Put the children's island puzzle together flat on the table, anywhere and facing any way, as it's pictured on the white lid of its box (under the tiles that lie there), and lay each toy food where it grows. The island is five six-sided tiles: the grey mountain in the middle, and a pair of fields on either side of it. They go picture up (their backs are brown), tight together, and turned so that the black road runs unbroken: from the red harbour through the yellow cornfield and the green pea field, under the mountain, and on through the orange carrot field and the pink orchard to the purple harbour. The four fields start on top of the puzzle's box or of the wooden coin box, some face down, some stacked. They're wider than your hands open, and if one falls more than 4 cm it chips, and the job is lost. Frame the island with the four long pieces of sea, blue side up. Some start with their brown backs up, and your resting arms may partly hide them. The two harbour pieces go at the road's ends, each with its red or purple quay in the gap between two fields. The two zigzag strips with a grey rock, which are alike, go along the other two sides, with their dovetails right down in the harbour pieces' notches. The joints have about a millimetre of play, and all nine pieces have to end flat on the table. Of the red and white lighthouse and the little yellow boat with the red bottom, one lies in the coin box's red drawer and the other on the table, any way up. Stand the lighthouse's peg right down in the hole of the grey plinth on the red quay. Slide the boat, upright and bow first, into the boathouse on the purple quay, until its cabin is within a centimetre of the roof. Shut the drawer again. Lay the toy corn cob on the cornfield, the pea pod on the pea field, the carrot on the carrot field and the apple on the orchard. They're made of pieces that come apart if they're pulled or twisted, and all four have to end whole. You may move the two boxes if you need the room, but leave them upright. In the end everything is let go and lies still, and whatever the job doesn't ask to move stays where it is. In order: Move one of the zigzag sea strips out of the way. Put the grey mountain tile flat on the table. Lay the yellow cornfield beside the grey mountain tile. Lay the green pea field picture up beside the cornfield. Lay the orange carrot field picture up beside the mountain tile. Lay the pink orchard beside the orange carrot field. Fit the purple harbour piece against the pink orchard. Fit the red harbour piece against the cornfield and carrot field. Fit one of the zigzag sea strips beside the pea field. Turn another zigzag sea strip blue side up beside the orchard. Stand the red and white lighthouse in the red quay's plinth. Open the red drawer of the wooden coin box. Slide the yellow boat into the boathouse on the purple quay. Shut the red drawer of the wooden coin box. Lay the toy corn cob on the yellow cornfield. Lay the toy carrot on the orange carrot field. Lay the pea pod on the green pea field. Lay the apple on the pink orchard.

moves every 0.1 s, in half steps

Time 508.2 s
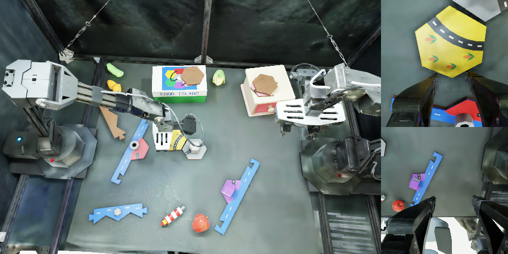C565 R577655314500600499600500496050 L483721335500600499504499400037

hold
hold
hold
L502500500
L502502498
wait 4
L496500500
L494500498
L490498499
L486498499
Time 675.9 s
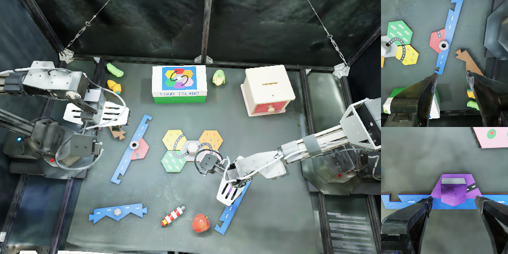C565 R542712289498600498552502586058 L454662320500600500400500508040

R502522500
R502522500
R504522500
R502520500
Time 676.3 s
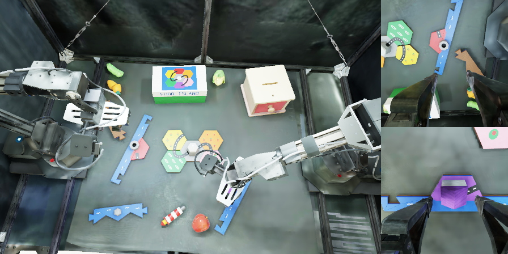C565 R542713289498600498552503586058 L454662320500600500400500508040

R504520500
R502518500
R502520500
R502520500
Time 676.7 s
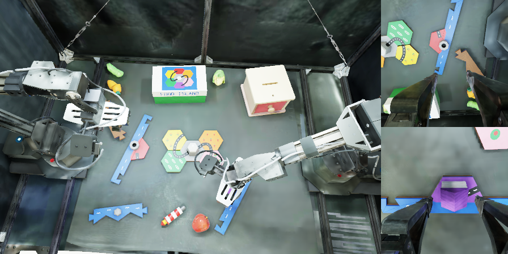C565 R542715289498600498552503586058 L454662320500600500400500508040

R504520500
R504520500
R502518500
R504514500
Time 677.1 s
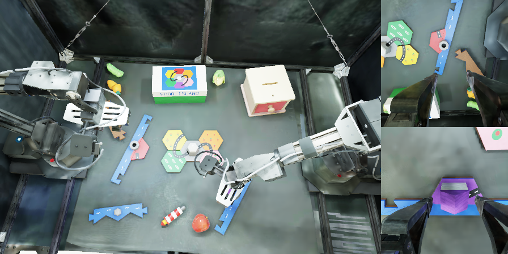C565 R542716289498600498552502586058 L454662320500600500400500508040

R502512500
R502512500
R502512500
R502508500
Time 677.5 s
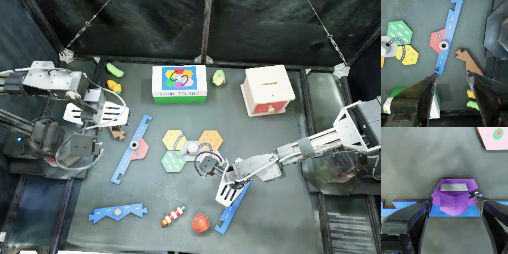C565 R542717289499600498552502586058 L454662320500600500400500508040

R502504500
hold
R500502500500500500460
R500500500500500500460
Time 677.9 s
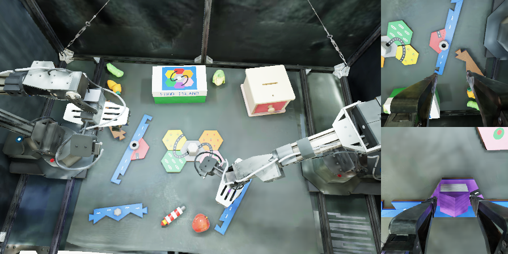C565 R542717289499600498552502586042 L454662320500600500400500508040

R500500500500500500460
R502500500500500498463
R502500500500500498463
R500500500500500500463
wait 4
R500476502
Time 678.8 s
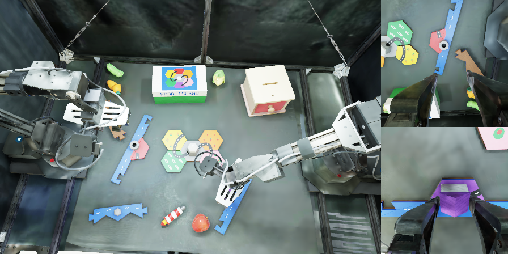C565 R543717289500600498552502586038 L454662320500600500400500508040

R502452502
R498416500
R490388499
R486370499498500508490
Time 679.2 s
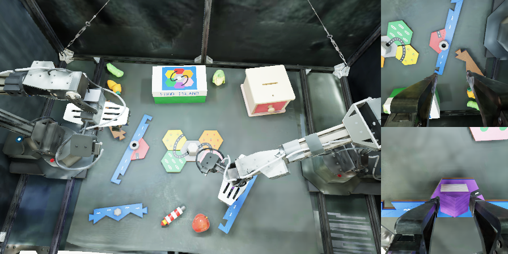C565 R544706289503600499552499586038 L454662320500600500400500508040

R488364499498500508490
R490404499498500506490
R490444499498500506490
R490472499498500506490
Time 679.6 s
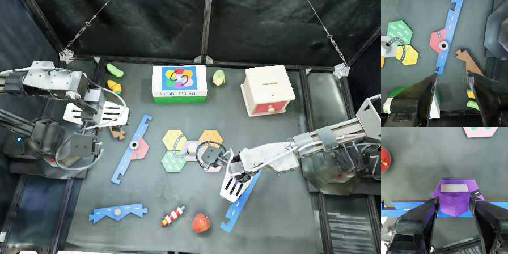C565 R544694289503600499552499586038 L454662320500600500400500508040

R490478499498500508490
R490480499498500508490
R490480499498500508490
R492484498
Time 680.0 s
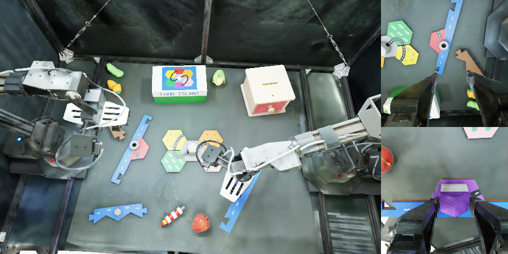C565 R543693289501600499552500586038 L454662320500600500400500508040

R492488498
R496494500
R498498500
R494502500500504500490
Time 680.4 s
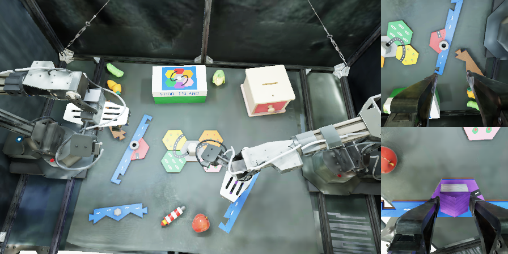C565 R543691289500600499552501586038 L454662320500600500400500508040

R482508505500514500490
R462516508500530500490
R445532517500546498490
R429542528500560496490
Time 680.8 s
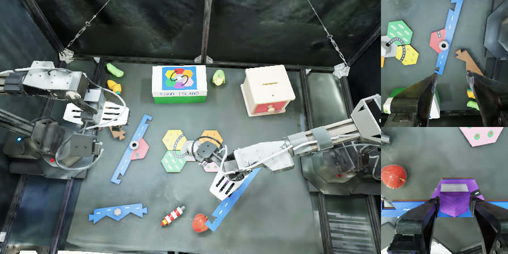C565 R536693289498600499567503574038 L454662320500600500400500508040

R420550538500568496490
R414558543500572496490
R414562547500574498490
R420566548500572498490
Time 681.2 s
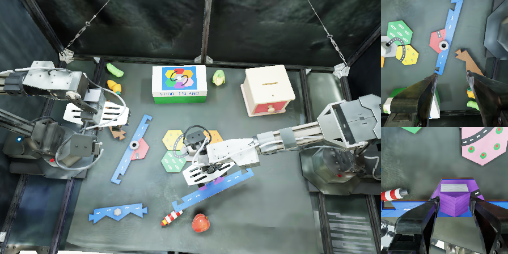C565 R521701295498600499593502538038 L454662320500600500400500508040

R431564550500566498490
R440558547500558498490
R456548540500546498490
R474534529500530498490
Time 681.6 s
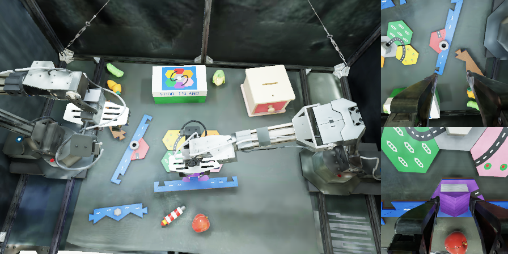C565 R511709301498600500600502506038 L454662320500600500400500508040

R489522519500514498490
R497512512500506498490
R501510510
R501510510
R503510510
